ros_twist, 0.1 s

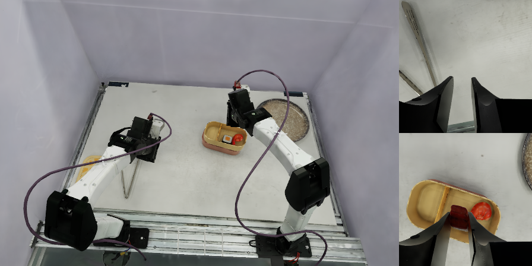R 446 -103 183, 71 6 -70, 6 -100 -3, 21. L 291 224 121, 48 -13 -87, -26 -96 0, 25. Camera -123 32 950, 54 0 -84, 5 -100 3

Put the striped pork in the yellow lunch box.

right_twist: {linear: {x: -0.004, y: 0.003, z: -0.047}, angular: {x: -0.01, y: 0.04, z: 0.01}}
right_gripper: {position: 0.011}
left_twist: {linear: {x: 0.000, y: 0.000, z: 0.000}, angular: {x: 0.00, y: 0.00, z: 0.00}}
left_gripper: {position: 0.026}
